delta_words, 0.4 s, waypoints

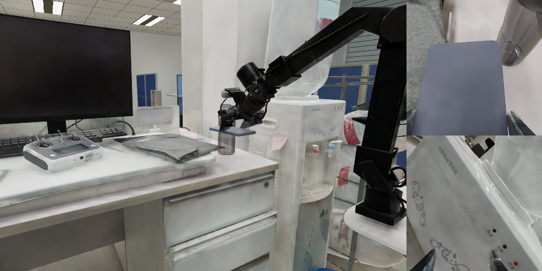R 579 112 929, -91 5 41, 25 -73 64, 49. L 94 146 784, -39 68 62, 85 0 53, 79. Camera 278, 0 21 98, 100 0 0

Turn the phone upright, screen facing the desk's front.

R left 93 down 12 near 66 tipaway 24 ccw 16 tipright 5 close 1 L right 147 up 1 near 31 tipaway 1 cw 18 close 41
